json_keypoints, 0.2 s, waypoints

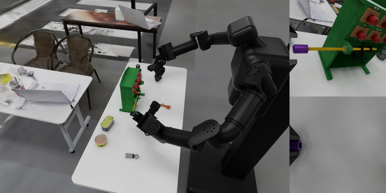R 530 -320 29, 6 10 -99, 85 -52 -1, 18. L 577 214 146, 59 -62 -51, -70 -8 -71, 36. Camera 330 950 1042, 17 -70 -69, -97 -24 0
{"right": {"points": [523.2, -332.2, 147.9, 513.7, -309.9, 28.8, 546.1, -329.7, 28.6]}, "left": {"points": [506.0, 288.4, 207.1, 557.6, 211.5, 125.8, 596.6, 216.1, 165.3]}}

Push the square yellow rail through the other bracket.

{"right": {"points": [515.0, -336.1, 160.1, 525.2, -308.2, 43.4, 541.9, -319.3, 44.0]}, "left": {"points": [506.7, 288.6, 206.7, 557.5, 212.1, 124.5, 597.0, 216.1, 164.7]}}
